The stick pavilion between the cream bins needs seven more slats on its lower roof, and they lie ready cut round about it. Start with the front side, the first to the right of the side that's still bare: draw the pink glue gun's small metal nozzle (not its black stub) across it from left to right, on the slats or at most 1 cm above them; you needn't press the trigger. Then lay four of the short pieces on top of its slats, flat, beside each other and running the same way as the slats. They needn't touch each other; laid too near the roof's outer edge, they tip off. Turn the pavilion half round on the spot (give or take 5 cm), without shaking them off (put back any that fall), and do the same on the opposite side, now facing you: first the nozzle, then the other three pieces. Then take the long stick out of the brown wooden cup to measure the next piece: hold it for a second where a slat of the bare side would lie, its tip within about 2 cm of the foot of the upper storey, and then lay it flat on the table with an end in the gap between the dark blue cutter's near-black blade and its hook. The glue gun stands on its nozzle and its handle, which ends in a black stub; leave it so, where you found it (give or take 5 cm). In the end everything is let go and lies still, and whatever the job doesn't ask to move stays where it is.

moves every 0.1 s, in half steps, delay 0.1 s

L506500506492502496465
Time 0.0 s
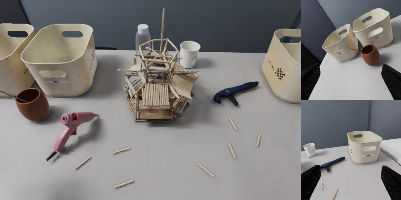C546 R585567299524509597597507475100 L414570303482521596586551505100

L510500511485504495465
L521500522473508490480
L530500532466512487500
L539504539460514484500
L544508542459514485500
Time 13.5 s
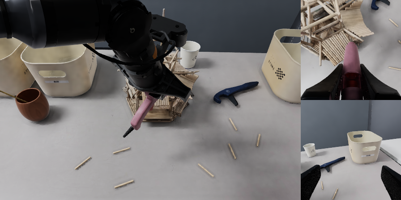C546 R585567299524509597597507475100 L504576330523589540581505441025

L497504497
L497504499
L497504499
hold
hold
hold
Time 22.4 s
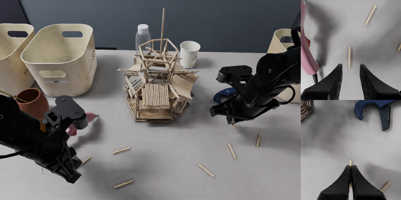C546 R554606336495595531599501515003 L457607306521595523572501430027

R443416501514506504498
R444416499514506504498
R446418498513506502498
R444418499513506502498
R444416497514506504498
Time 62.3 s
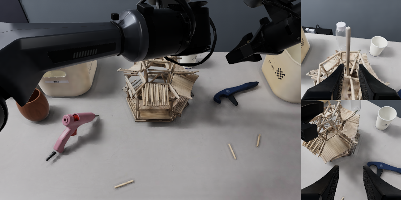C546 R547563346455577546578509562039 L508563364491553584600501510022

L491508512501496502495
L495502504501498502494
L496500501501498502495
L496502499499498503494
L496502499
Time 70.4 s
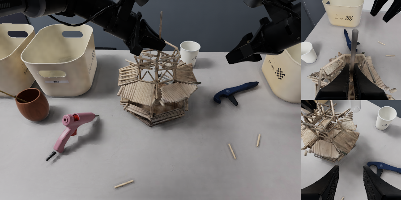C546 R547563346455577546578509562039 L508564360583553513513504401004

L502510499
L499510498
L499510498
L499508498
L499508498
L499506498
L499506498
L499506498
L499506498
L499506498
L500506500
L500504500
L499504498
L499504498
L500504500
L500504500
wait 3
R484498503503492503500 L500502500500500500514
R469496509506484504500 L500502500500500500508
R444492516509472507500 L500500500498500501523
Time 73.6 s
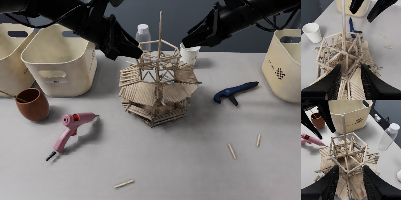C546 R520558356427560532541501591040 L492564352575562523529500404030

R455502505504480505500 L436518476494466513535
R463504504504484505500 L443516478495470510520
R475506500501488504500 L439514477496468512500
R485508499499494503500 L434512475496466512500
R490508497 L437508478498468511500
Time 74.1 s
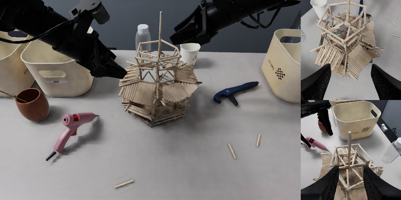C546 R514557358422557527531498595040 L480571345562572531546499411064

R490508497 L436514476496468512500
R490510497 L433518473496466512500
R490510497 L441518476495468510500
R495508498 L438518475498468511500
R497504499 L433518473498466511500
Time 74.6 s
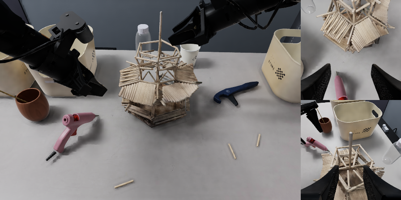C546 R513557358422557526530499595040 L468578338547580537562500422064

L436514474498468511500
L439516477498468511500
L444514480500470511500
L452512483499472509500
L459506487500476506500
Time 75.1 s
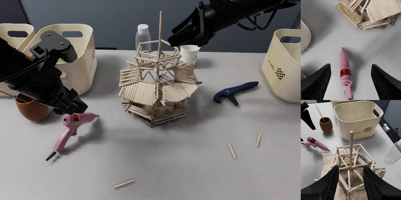C546 R513558358421557525530499595040 L456584330530587539575504434064

L475498496503484503500
L483498500504488501500
L489500500504488501500
L491502499504488499500
L491500499504488499500
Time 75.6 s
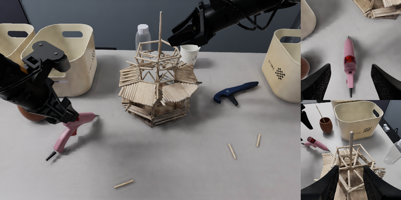C546 R513558358421557525530499595040 L451588327522589539581505441064

L494498500504490499500
L496498499504492499500
L496498501506492500500
L499496503506492500500
L499490504506494498500
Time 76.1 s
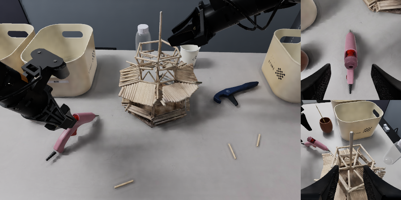C546 R513558358421557525530499595040 L449591325519591538583506445064

L501486508507496495500
L503486508507496495500
L503486508507496495500
L503486508507496495500
L503488508505496496500
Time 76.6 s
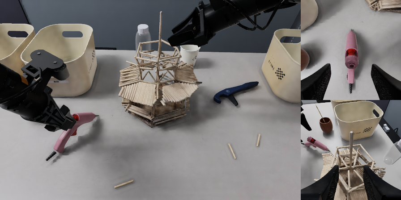C546 R513558358421557525530499595040 L449591325518590539583507445064

L502492506
L501496504
L501496502
L501496502
hold
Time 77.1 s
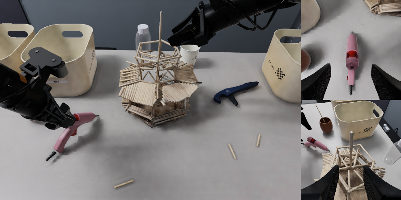C546 R513558358421557525530499595040 L449590326518589541584507446064

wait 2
R486510503500492500491
R475518507499486498491
R463526509499482498486
R459530510502482499490
R460530508502488499495
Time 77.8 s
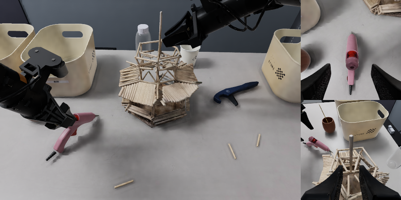C546 R509560359420557520525500597026 L449590326519589541584507447064

R464528506502492499500
R477516506
R490506508504500499494
R496500508504502499494
R500498506504502499494
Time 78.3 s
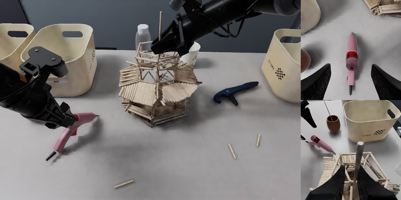C546 R502565359419557513517501598018 L449590326519589541584507447064

R502498506
R502500506502502499494
R502500506
R501500502
R498502501
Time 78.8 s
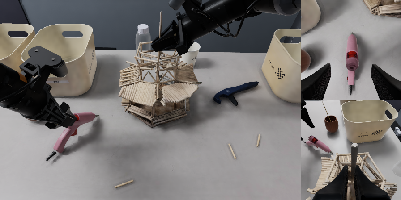C546 R502565360419557515519500598009 L449590326519589541584507447064

hold
hold
R500502500500500500491
R500502500500500500491
hold
hold
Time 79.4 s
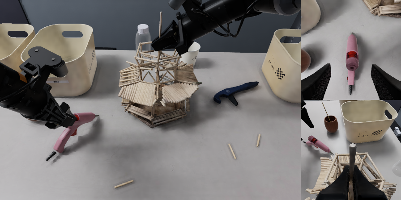C546 R502565360419557515519500598005 L449590326519589541584507447064

hold
R500488500
R502476499
R500464500
R499454498
R497456497
R496466495
R496472495
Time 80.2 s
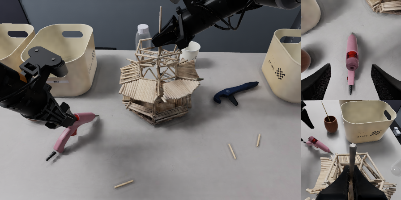C546 R502562361420558515519500598005 L449590326519589541584507447064

R499474496
R497474497
R497474497
R497478497
R499482496
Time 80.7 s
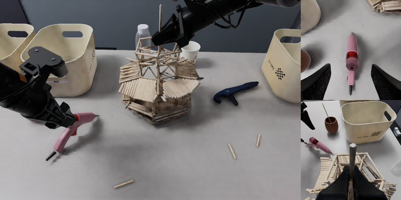C546 R502561361420558515518500598005 L449590326519589541584507447064

R499484498
R499488498
R500494500
hold
hold
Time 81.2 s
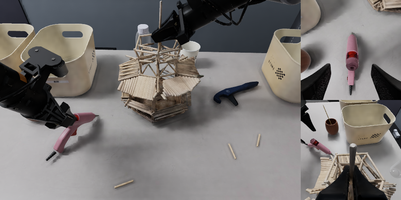C546 R502559360420558515518499598005 L449590326519589541584507447064

hold
R500500500500508500496
R499500503500518500496
R497502503500530500496
R498506507500540500496
R496508508498546501496
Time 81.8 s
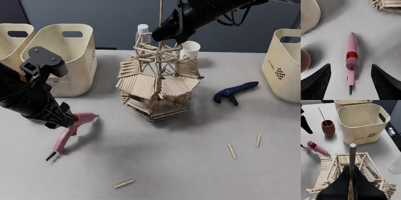C546 R502558360421557523528499596005 L449590326519589541584507447064

R499506509499548503496
R500506511501550502496
R502506512502550499496
R505506513501550497496
R507506514501550497496
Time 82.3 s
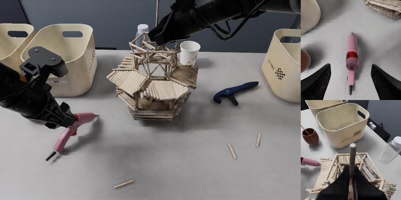C546 R500558360432557546557501582005 L449590326519589541584507447064

R509504514503544497496
R509504514504538499496
R508500512506532498496
R507498513506528498496
R504496511508524497496
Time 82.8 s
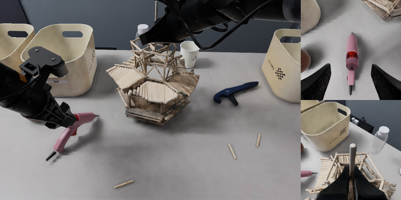C546 R501559361447559561577502564005 L449590326519589541584507447064

R504496511508522499496
R502492512508520499496
R500492511509518501496
R499490509509518501496
R497490510508518499496
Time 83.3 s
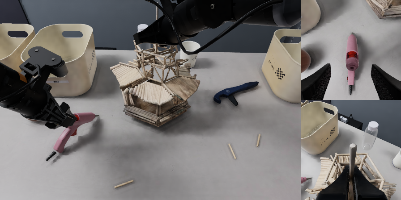C546 R502560362459560569587502550005 L449590326519589541584507447064

R494492508508522499496
R495494510508524497496
R496494512506530498496
R496500512506536498496
R496504512505540496496
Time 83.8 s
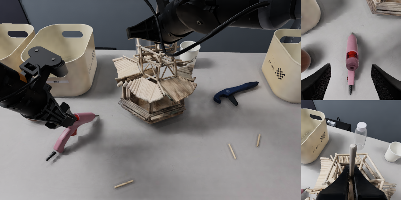C546 R502558362473558577595502531005 L449590326519589541584507447064

R498504513505542496496
R501504515504542494496
R503502514504542494496
R504502511504538494496
R504504511504534494496
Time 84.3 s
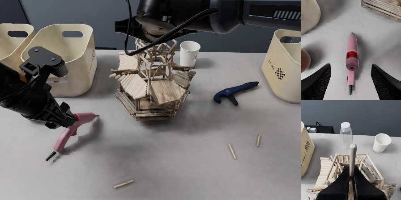C546 R502558363498558581600503500005 L449590326519589541584507447064

R504504511504530492496
R504504511504526492496
R503512509506518492496
R503520509506510492496
R501520510506504492496
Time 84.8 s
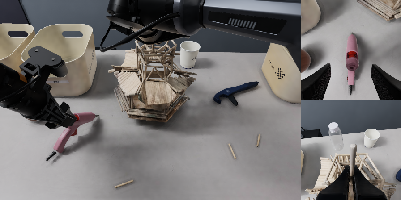C546 R502559363514559579598503481005 L449590326519589541584507447064

R500518511506502492496
R500518511505500490496
R500522511505498490496
R501524510505496490496
R501526508505496490496
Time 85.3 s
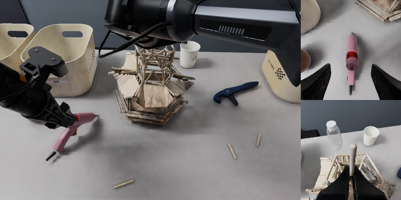C546 R502562364516559579597503478005 L449590326519589541584507447064

R499522509505496490496
R497514510505496490496
R497512510505496490496
R497512510505496490496
R497512510503496490496
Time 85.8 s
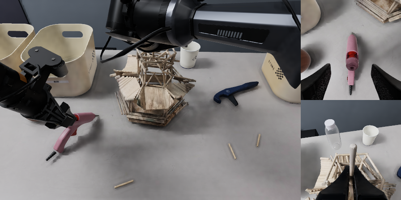C546 R503564364517559579597503477005 L449590326519589541584507447064

R499512509503496490496
R498510507504496492496
R499508504502496495496
R501506502
hold
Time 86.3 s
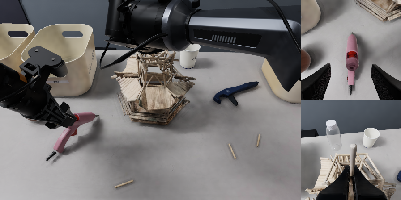C546 R502565364517556581598499480005 L449590326519589541584507447064

hold
hold
hold
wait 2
R502502499498502501514 L508522510
R502502499498502501507 L514544521
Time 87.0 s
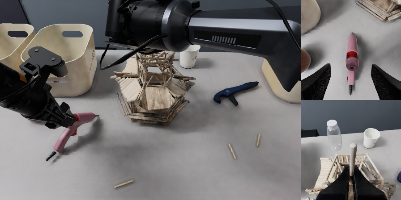C546 R502565364517556581598499480006 L449590326519589541584507447064

R502502499498502501522 L519560529502502499500
R502502499498502501517 L521566529
R499488479498496501509 L518566527
R497474461500490500500 L516562526
R497460437498484501500 L510542516502502499460
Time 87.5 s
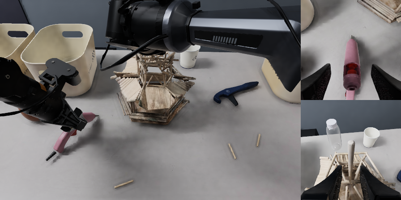C546 R502565363517557581598499480029 L452601332519589541585506447064

R494450424497478503500 L506522506502502499460
R493460439496482501500 L503510501501502502460
R511484441490486501500 L501508497501502502470
R529504439484488502500 L501510497501502502477
R538512433479490501500 L501510497501502502477
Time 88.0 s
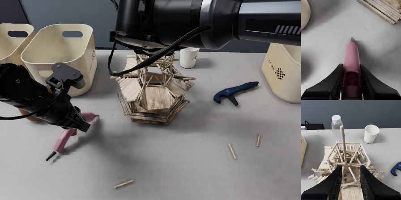C546 R504560351508560579600499490029 L453604333520589541585505447025

R548522443477490502500 L501508497501504502477
R555530453477490502500 L499508498
R559536462477492502500 L499508496
R556544465479492501500 L499508496
R551550465479492501500 L499508496
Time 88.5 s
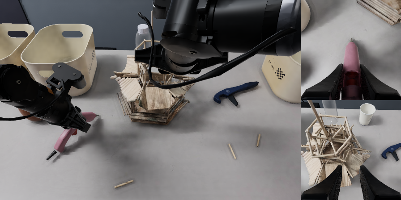C546 R515566340504573569600498495029 L454604334520588542584506447025

R547550466479492501500 L499506496
R547550466479492501500 L499506496
R550548467479490501500 L499506496
R550548467482490502500 L499506496
R550550467482492502500 L499506496
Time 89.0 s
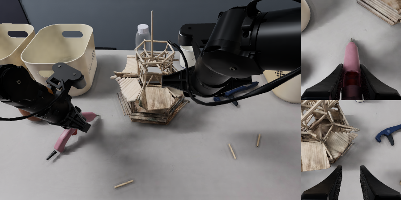C546 R527578333502583556600497500029 L454604334520588542584506446025

R547550466482492502500 L499506496
R546548469482492502500 L499506496
R546548467482492502500 L499506496
R547550466482492502500 L499506496
R546550467482492502500 L499506496
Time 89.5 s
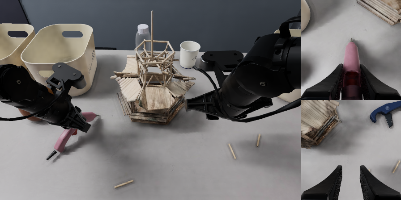C546 R539590325501590543600498504029 L454604334520588542584506446025

R544548469484492502500 L499506496
R539542473486492503500 L499506496
R532534478488494502500 L499506496
R526528482492494501500 L499506496
R517520488494496502500 L499506496
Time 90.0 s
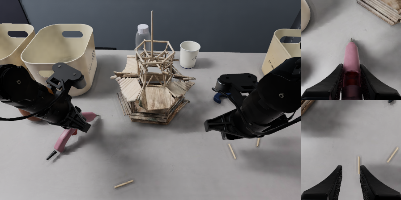C546 R549600319499595531600498507029 L454604334520588542584506446025

R513518489496496501500 L499506496
R512516492496496501500 L499506496
R510514492496496501500 L499506496
R510514492496498501500 L499506496
R508514493496498501500 L499506496
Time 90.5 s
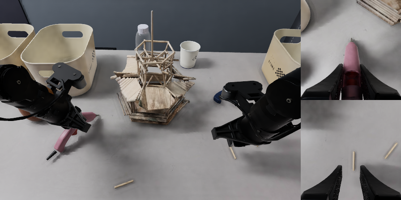C546 R552603316498596528600499509029 L454604334520588542584506446025

R508514493494498502500 L499506496
R508516493 L499506496
R504512494 L499506496
R501510497 L499506496
R500506500 L499506496
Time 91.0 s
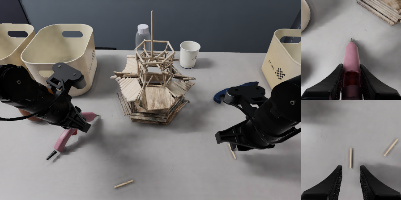C546 R554605315497597526600500510029 L454604334520588542584506446025

R500504500 L499506496
R500504500 L499506496
R497504499 L499506496
L499506496
L499506496
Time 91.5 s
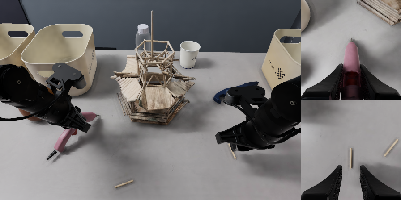C546 R554606315497597526599500510029 L454604334520588542584506446025

L499506496
L499506496
L499506496
L499506496
L499506496
L499506496
L499486496
L498468494
L504446494
L513426493498498501490
L530398496502494499490
L545380495502492499490
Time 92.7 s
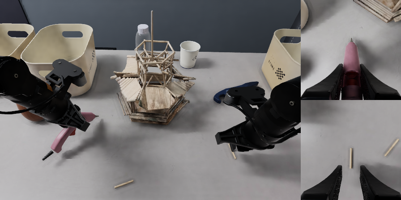C546 R554606315497597525599500510029 L455599331519590538583506445025

L554372491502490499490
L559370487502488499490
L571382485504488499490
L581394484503488497490
L578418487501490497490
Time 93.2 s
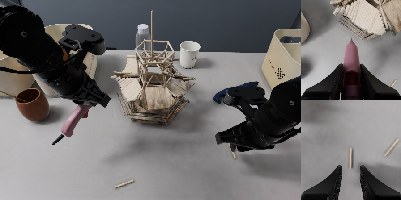C546 R554606315497597525599500510029 L469578329517591539585507448025

L566444494499492498490
L552460496499492498490
L540466499501494497490
L526468501501494497490
L520474503
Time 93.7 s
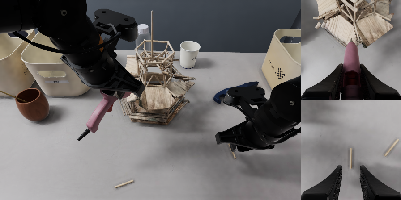C546 R554606315497597525599500510029 L483572327516591537586506450025

L517478505
L515480505502496499490
L513480506
L511480507
L511480507502494499490
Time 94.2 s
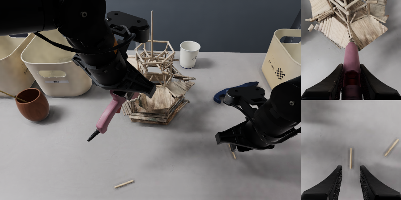C546 R554606315497597525599500510029 L487573327515592536586506450025

L511480507502494499490
L506476506503494497490
L501476504503496497490
L499476504
L499476504
